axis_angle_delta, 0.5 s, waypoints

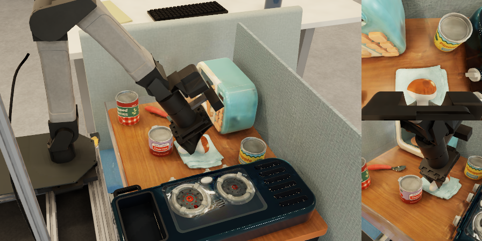R 320 -34 26, 52 -4 -85, -6 -100 1, 20. Camera 52 -715 692, 26 74 -62, 95 -33 1

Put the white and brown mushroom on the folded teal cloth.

position: 1.2 0.5 -0.4; rotation: 0.13 -0.78 0.61 4.0; gripper: 0.8
